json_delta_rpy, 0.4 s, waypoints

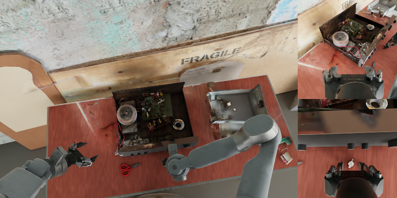R 305 -49 13, 25 3 -97, 10 -100 0, 45. L 325 312 233, 45 -45 -77, -71 -71 0, 80. Camera 71 43 1331, 41 1 -91, -3 -100 -2

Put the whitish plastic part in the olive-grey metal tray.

{"right": {"position": {"x": -0.1, "y": 0.3, "z": 0.0}, "rotation": {"roll": 0.0, "pitch": 0.0, "yaw": -0.1}, "grip": 0.00}, "left": {"position": {"x": -0.1, "y": -0.2, "z": -0.1}, "rotation": {"roll": -0.1, "pitch": 0.0, "yaw": 0.0}, "grip": 0.80}}
